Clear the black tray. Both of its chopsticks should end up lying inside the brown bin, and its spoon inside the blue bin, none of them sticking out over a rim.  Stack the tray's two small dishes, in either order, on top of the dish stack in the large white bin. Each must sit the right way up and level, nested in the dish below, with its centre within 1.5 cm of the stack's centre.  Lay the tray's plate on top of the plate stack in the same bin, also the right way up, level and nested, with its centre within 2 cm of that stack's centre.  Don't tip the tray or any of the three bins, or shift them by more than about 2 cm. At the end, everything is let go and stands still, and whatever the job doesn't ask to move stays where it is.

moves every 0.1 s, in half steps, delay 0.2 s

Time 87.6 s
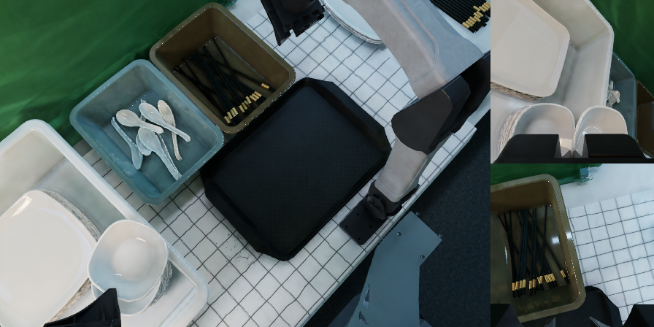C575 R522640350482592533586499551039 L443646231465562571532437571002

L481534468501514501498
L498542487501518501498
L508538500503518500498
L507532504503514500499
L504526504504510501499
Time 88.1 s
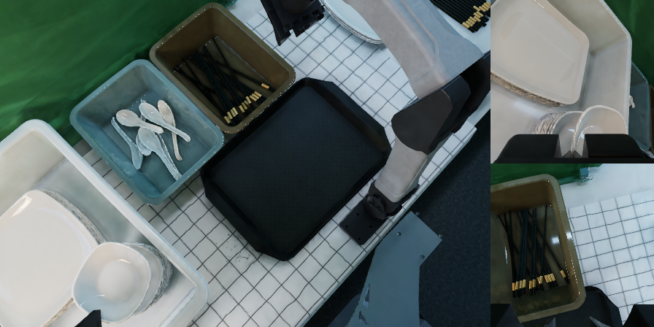C575 R522640350482592533586499551039 L436653223466563570532438572002

L504526504503508500499
L504522504503506500499
L504516504501506501499
L504512504501506501498
L504512504501506501498
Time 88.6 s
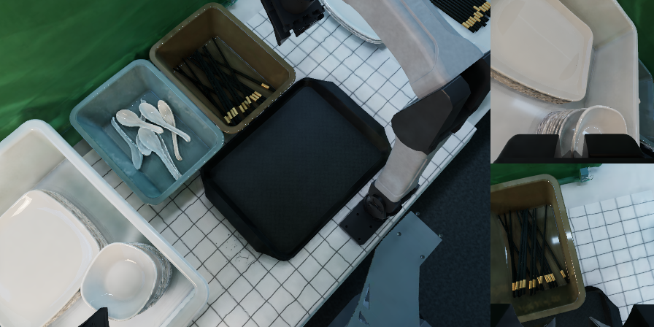C575 R522640350482592533586499551039 L436658223467563571534438571002

L501514504501506501499
L504516504501506501499
L504510504503506500498
L504504504501506499498
L503500506503506500499
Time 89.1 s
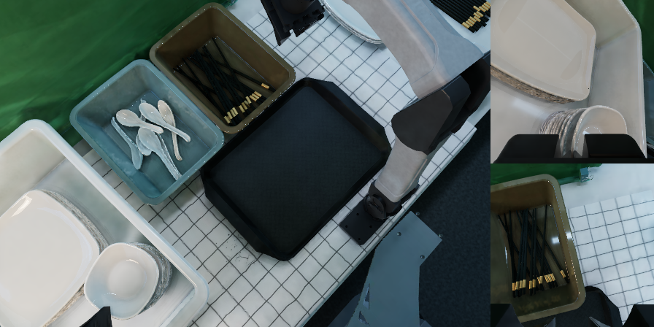C575 R522640350482592533586499551039 L436662223467563571534438571002

L501498504501506501499
L503498506501506501499
L503498506503506500499
L501498504
hold
hold
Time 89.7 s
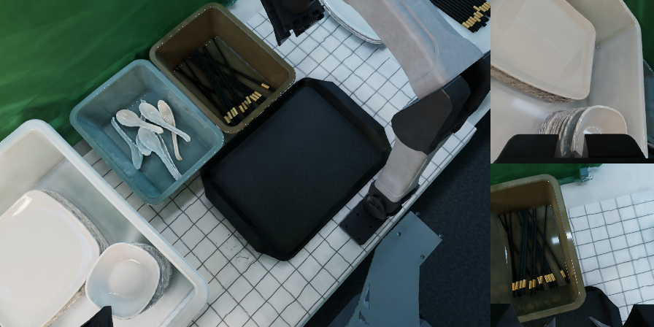C575 R522640350482592533586499551039 L437661223468562572535437569002

hold
hold
hold
L500500500499500501514
L500500500499500501512
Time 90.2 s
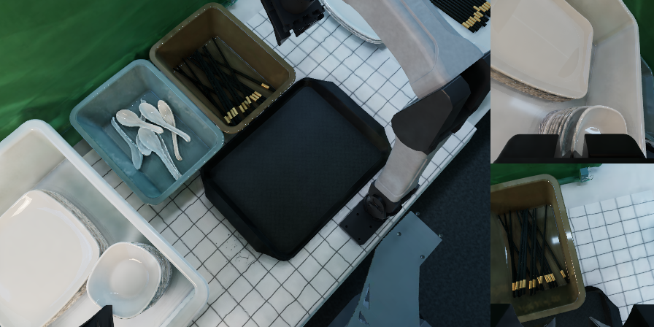C575 R522640350482592533586499551039 L437662223469562573536437569002

L500500500499500501510
hold
hold
hold
hold
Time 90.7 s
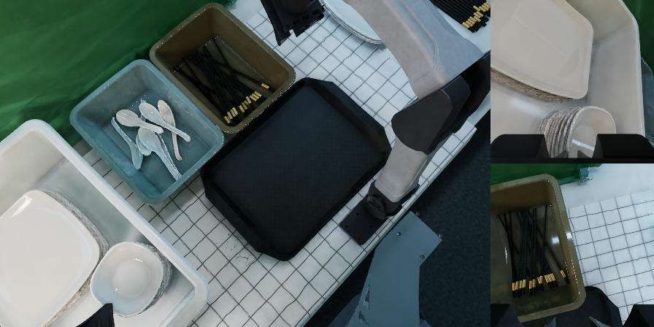C575 R522640350482592533586499551039 L437662223469562572536437569014

L494490492
L489482483
L489460480
L484434485
L487404493506504506500
L491390497506504506500
L490376485506504506514
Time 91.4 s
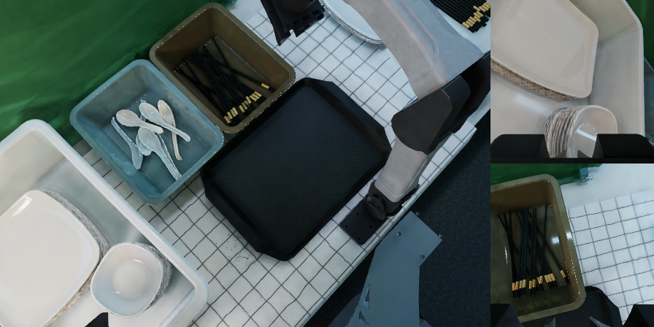C575 R522640350482592533586499551039 L436656219470564570533438571014

L484370468504502507514
L483386461506504508519
L484404462506506511510
L493440479504510510506
L497466494504510510500
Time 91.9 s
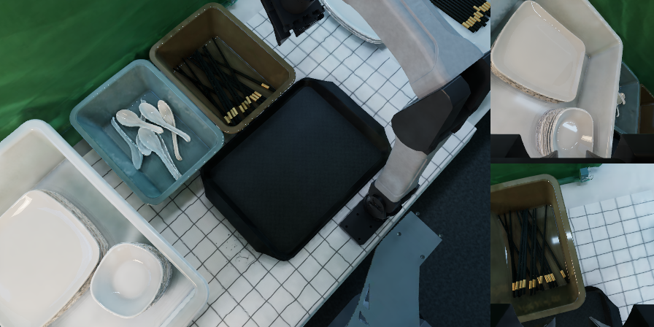C575 R522640350482592533586499551039 L433634212468564569530438572041

L501482501503508506500
L501486501
L500486500
L500486500
L500488500
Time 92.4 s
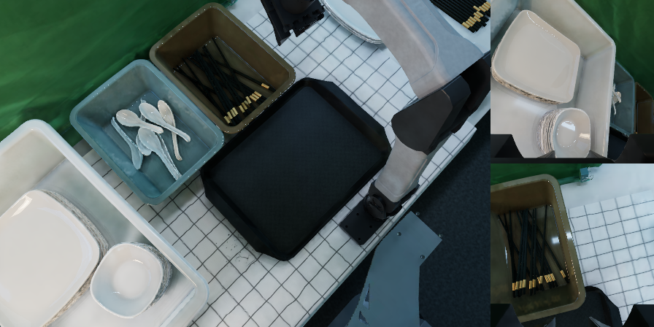C575 R522640350482592533586499551039 L433632211469563571535438570041

L500492500
L500496500
hold
hold
hold
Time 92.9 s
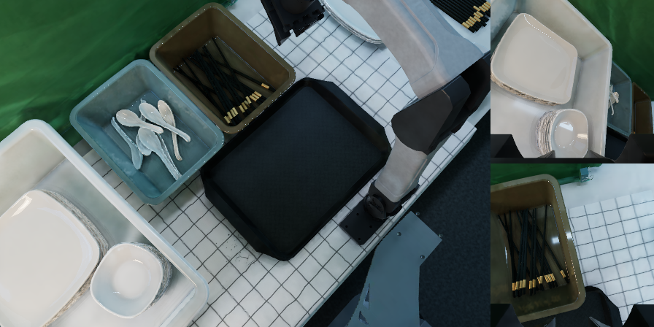C575 R522640350482592533586499551039 L433630211469562572536438569041

hold
hold
hold
hold
hold
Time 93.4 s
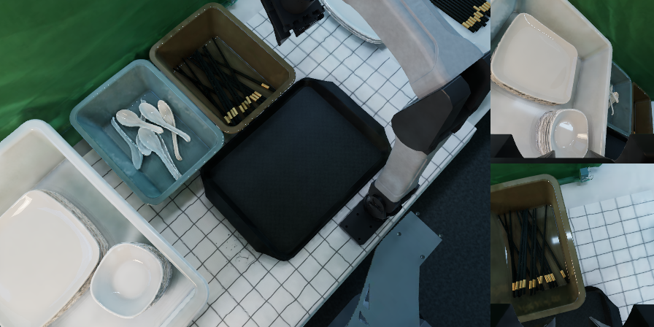C575 R522640350482592533586499551039 L433630211469562572536438569041

hold
hold
hold
hold
hold
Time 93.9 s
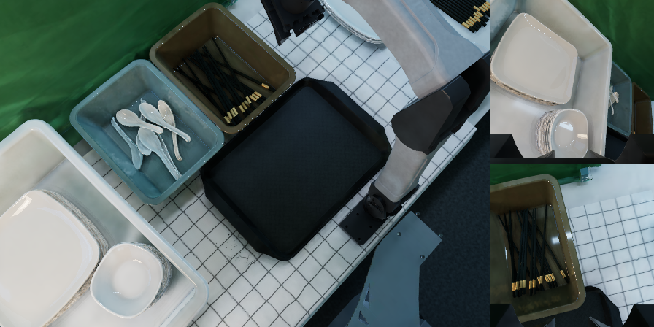C575 R522640350482592533586499551039 L433630211469562572536438569041

done
